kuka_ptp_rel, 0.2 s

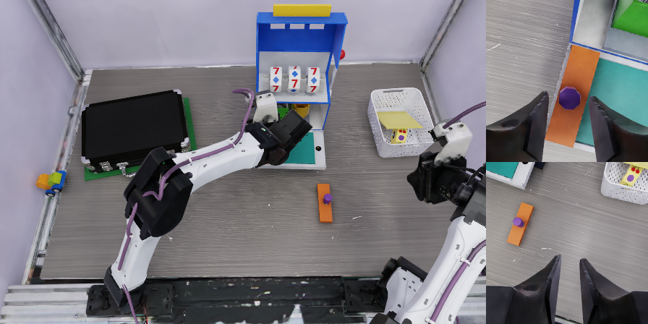R joints -38 44 58 -64 -41 -38, 197 -336 250, 79 22 -57, 27 -96 0, 19. L joints -52 121 96 -36 -46 -53, 380 -19 114, 77 17 -62, 23 -97 2, 42. Camera -168 15 970, 49 1 -87, -1 -100 -2

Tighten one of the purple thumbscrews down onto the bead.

R: GRIP(19.4)
L: PTP_REL {A1 0.09, A2 0.02, A3 0.14, A4 -0.16, A5 0.28, A6 0.26}
